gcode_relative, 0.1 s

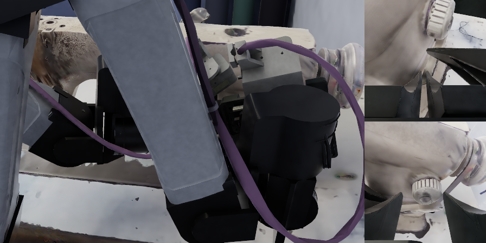R 247 -502 131, 100 -2 0, -2 -95 32, 66. L 257 -456 73, 41 -90 -14, -91 -41 0, 7. Camera -191 -429 421, 82 12 -57, 14 -99 1

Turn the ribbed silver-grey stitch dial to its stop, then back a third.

T1 G91 G1 X-6.5 Y-0.2 Z0.3 A0.1 B0.0 C-0.1 S65.7
T2 G91 G1 X0.5 Y-1.1 Z12.8 A0.0 B0.0 C0.0 S6.0
